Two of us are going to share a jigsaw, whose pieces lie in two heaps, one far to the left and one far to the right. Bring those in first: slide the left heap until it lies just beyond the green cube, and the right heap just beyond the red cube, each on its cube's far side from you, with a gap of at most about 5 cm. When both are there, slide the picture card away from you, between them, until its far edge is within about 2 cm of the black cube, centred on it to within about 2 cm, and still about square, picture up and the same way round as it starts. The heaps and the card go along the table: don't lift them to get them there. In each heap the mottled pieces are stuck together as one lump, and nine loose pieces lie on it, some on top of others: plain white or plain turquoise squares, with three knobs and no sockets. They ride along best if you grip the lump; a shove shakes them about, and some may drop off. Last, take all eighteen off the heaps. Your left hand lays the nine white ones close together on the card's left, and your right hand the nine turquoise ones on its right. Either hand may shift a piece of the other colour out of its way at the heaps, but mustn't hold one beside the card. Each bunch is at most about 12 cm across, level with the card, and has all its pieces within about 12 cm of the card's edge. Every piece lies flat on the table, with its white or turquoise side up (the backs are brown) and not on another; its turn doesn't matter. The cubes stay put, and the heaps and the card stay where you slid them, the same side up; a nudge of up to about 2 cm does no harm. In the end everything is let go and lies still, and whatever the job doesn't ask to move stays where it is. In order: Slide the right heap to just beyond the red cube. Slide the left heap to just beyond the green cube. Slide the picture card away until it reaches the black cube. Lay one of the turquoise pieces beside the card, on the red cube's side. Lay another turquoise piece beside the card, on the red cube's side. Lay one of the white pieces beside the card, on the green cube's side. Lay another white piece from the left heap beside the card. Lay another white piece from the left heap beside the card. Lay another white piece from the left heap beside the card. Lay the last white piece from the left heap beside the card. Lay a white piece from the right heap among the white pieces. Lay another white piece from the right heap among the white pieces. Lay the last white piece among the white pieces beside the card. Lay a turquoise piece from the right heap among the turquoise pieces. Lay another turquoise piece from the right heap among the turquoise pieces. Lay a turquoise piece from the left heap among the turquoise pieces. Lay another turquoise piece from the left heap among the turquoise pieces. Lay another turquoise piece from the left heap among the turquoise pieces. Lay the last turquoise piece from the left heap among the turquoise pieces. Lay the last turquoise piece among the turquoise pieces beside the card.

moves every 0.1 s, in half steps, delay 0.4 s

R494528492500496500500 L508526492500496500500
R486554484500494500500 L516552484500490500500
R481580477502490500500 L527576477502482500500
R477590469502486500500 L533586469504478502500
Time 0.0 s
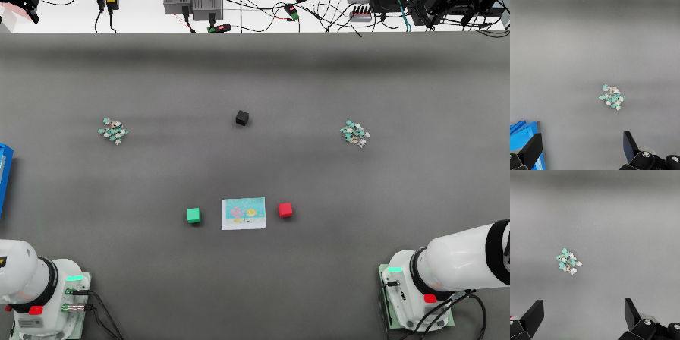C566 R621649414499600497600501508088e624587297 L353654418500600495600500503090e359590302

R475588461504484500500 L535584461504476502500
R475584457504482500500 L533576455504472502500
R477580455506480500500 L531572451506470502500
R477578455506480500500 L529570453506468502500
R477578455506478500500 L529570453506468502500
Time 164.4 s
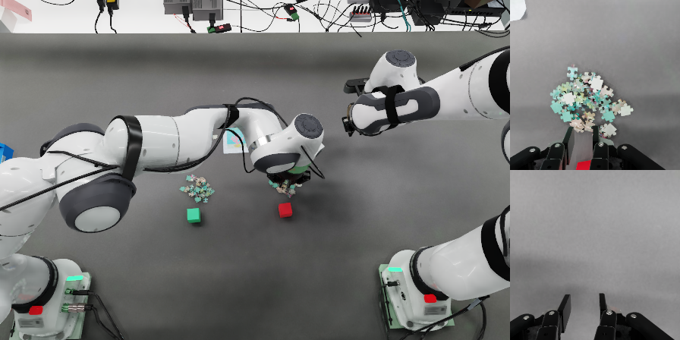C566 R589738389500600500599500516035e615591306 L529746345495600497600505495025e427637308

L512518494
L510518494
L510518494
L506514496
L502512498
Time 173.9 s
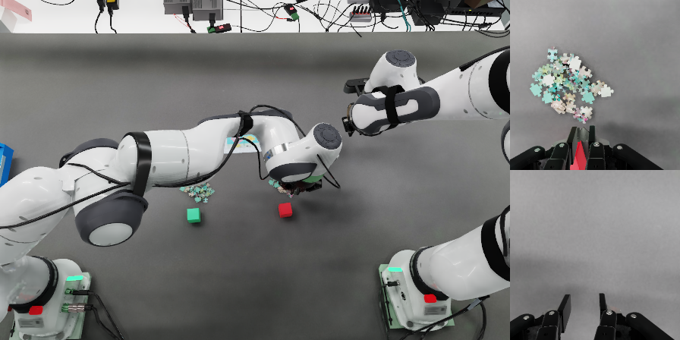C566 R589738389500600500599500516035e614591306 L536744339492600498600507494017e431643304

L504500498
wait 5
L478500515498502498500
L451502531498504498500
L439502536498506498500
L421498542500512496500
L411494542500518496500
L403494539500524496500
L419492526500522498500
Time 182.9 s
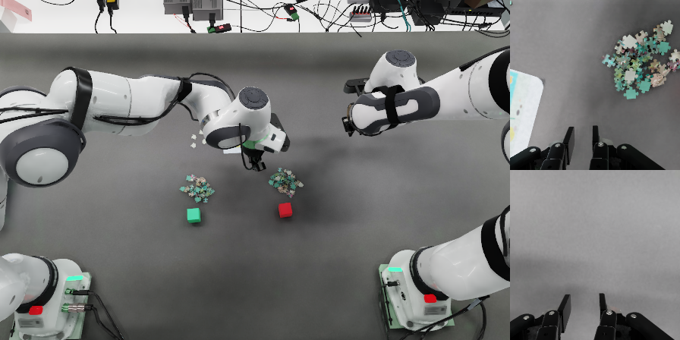C566 R589738389500600500599500516035e614591306 L505745362502600497537497407024e407622321

L551514479494508502500
L540514483494506502500
L532516487494502502500
L526514489
L522514491
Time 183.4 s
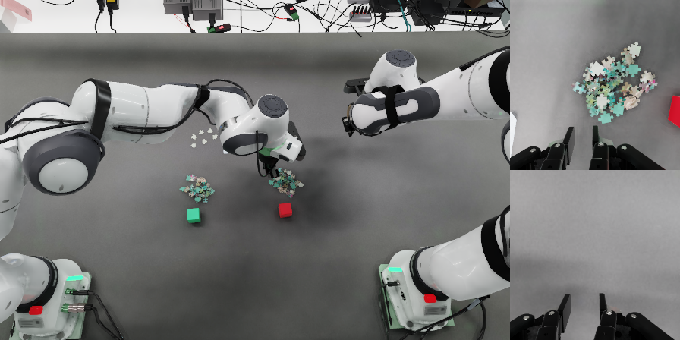C566 R589738389500600500599500516035e614591306 L516747357502600496529496405024e413629320

L520514489
L520512489
L518512488
L514510490
L508508492
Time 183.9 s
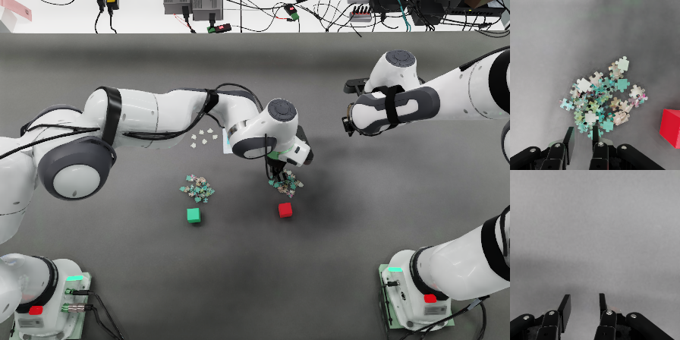C566 R589738389500600500599500516035e614591306 L521749355502600495528495404024e417634319

L504506496
L502506496
L500504496
L500504496
L502504494
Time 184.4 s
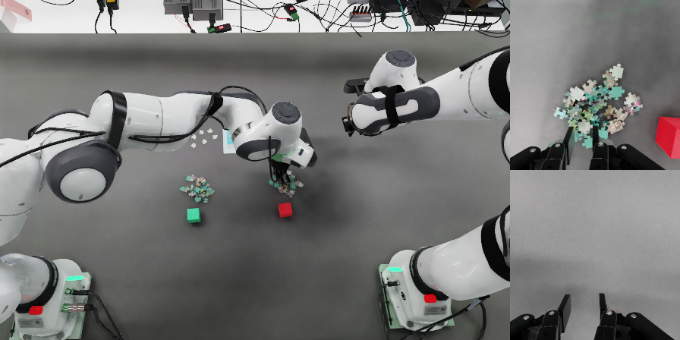C566 R589738389500600500599500516035e614591306 L524750354502600495527495404024e418636319

L504504496
L504502496
hold
hold
hold
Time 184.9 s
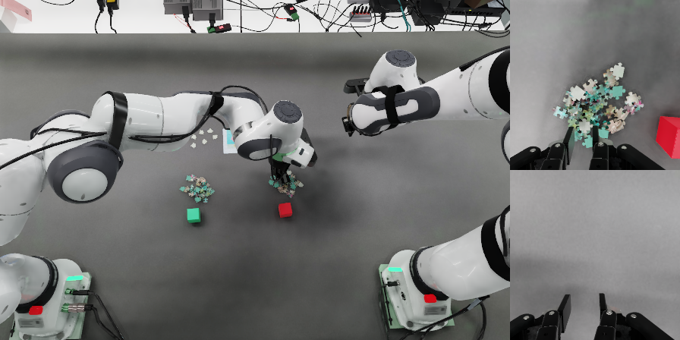C566 R589738389500600500599500516035e614591306 L523750354501600494528494404024e418637319

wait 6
L496504500502500500500
L494510500504500500500
L494510498
L496514496
L498514496
L498514496
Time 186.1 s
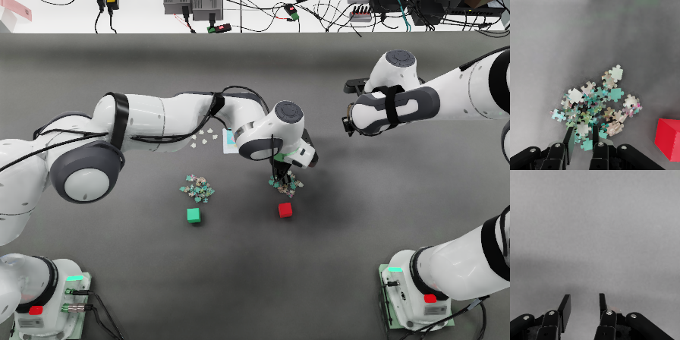C566 R589738389500600500599500516035e614591306 L524750354501600494528494404024e419638319

L500516498
L500514498
L502514498
L502512498
L502510500
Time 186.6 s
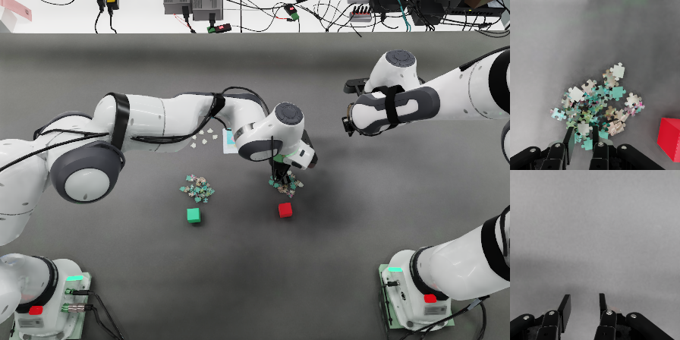C566 R589738389500600500599500516035e614591306 L523751354500600494528495404024e419638319

L502510500
L504508500
L502508500
L500506500
hold
hold
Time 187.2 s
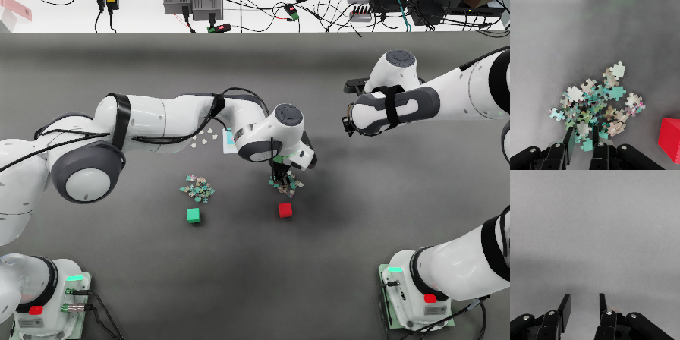C566 R589738389500600500599500516035e614591306 L523752354500600494528495404024e419638319

hold
hold
L500498500
L500498500502500500492
L500498500500500500492
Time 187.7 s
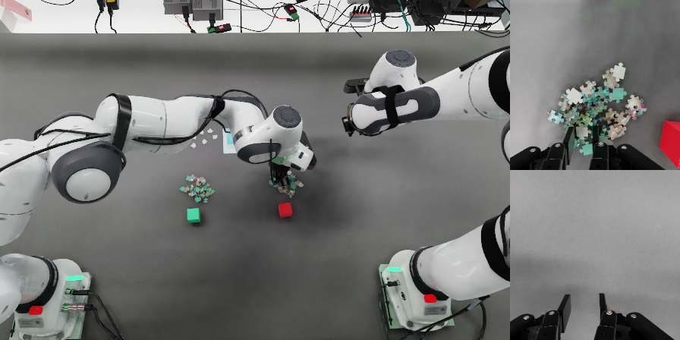C566 R589738389500600500599500516035e614591306 L523754354501600495528495404024e419638319

L498498500500500500493
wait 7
L498494498
L498488498
L498488500
L498488500
L498490500
L498492500
L498492500
L498492500
